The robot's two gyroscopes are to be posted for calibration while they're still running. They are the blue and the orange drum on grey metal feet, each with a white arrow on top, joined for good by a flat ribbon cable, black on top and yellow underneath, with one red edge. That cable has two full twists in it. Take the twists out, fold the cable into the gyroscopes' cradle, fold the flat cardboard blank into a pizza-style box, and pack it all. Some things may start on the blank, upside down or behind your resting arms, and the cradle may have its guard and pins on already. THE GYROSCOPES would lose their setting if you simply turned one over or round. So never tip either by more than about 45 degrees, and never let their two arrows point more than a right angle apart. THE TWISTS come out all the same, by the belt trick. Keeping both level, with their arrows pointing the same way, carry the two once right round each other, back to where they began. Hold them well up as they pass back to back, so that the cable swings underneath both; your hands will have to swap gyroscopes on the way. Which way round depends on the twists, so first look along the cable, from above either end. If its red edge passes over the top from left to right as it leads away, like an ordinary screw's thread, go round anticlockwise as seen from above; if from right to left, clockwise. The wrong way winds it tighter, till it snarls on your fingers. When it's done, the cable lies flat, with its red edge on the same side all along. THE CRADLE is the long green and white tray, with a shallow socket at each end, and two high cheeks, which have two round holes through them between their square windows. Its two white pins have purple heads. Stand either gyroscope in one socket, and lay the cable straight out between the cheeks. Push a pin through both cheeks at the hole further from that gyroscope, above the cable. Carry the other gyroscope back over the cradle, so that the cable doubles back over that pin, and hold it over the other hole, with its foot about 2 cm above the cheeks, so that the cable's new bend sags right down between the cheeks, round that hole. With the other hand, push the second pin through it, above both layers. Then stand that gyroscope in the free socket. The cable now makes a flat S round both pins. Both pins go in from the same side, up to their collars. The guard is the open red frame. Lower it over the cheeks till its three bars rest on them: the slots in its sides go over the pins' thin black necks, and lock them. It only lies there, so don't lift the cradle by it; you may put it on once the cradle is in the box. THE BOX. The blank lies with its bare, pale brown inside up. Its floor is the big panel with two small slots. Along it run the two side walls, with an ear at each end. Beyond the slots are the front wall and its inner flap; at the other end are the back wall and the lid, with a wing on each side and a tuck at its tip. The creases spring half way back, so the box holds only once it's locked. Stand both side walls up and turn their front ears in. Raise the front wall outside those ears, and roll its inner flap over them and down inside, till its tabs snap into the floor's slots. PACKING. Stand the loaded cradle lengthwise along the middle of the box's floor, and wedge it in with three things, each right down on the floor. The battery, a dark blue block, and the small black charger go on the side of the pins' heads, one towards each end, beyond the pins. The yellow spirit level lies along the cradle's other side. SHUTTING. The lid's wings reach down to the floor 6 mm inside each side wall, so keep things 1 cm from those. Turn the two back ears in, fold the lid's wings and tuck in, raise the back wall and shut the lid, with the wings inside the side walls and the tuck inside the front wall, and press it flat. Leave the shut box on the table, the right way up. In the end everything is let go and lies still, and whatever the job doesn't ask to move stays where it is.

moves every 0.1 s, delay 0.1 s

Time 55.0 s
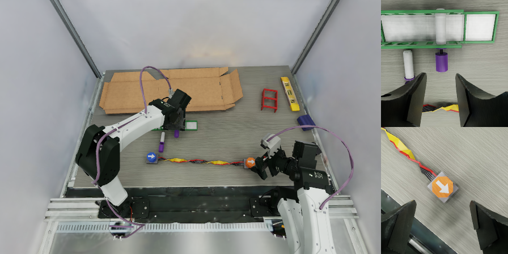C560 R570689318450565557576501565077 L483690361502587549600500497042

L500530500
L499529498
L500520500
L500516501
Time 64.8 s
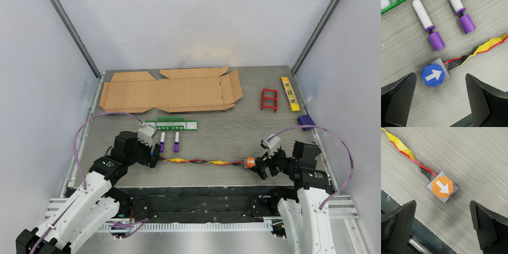C560 R570689318450565557576501565077 L460689330545565562583495445072

L499500493505518500506
L498500493504516500506
L495502493504514499505
L496502492504513499500
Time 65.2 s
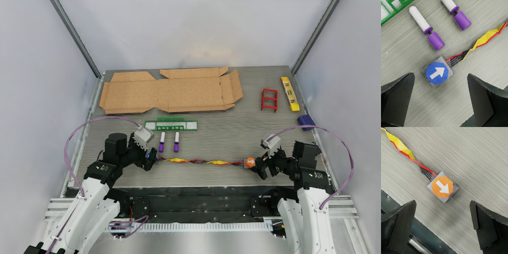C560 R570689318450565557576501565077 L458689328552562559576497435077

L497501492504513499500
L498500492504513499500
L498501493503512499500
L500501494501510499500
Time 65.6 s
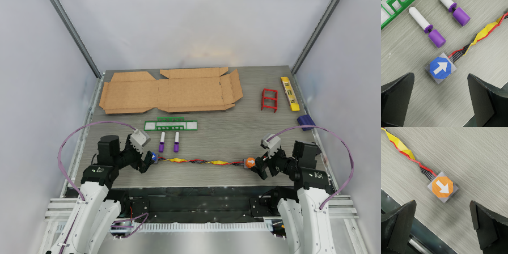C560 R570689318450565557576501565077 L456688327557558558571500430078

L503501495501508499500
L504501496500506499500
L503501498500504499500
L502501499499503499500
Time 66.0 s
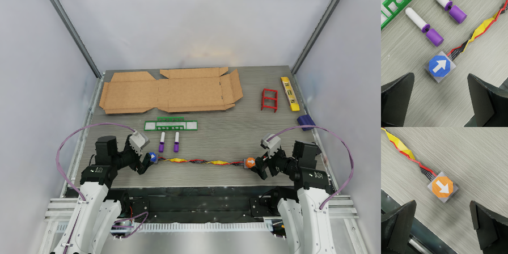C560 R570689318450565557576501565077 L456688326560557556568501427078

L502501499
L501501499
hold
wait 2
R494509506503500502495 L504510505499502499493
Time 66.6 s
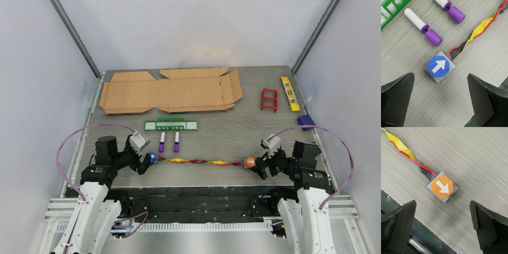C560 R570689318450565557576501565077 L456689326560557555567501426078

R489515512505500504495 L507516509499502499493
R487521515506501505500 L509519513500502500495
R489519515505501504500 L508514515
R495514515505503503500 L505508516505499500500
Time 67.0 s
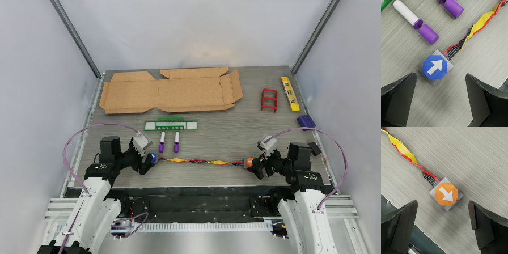C560 R566695319446561557574503567072 L458696326563560550565496424072

R499512513505504501500 L501506516506497500500
R501513509503504500500 L499506513505497500500
R501513506502503499500 L499506511504497501500
R502512506502503499500 L499506510504498501500
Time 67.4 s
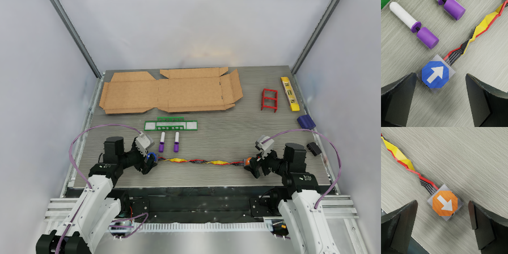C560 R565698322446558560575502566072 L459699328563559551565497424072

R502513505 L499506509504498501500
R502514504 L499506509503498501500
R501512503 L499504508503498501500
R501509502 L499501508503498501500
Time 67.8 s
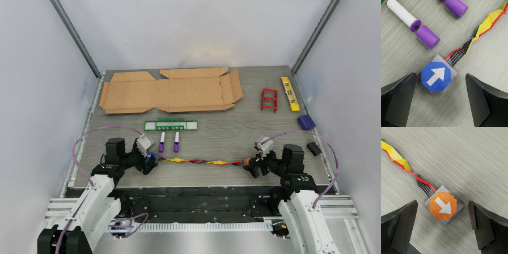C560 R565700323446558561576502566072 L459701329563559551565497424072

R502507502 L498499508503498501500
R502506502 L498499507503498501500
R502506501 L498498506503498501500
R502506501 L498498506503498501500
